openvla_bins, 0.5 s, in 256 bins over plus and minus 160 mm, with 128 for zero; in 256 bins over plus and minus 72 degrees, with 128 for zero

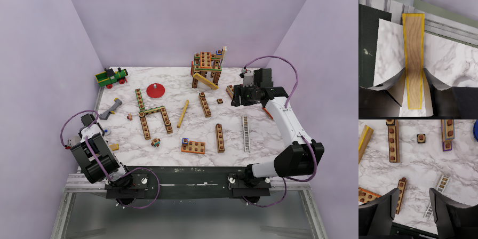R 295 -89 891, -24 -13 96, 96 -17 22, 61. L -430 164 947, -50 53 68, -27 -84 46, 31. Camera 939, 2 -48 -87

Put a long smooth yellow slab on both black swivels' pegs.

128 128 128 128 128 128 178 145 124 113 123 136 132 0
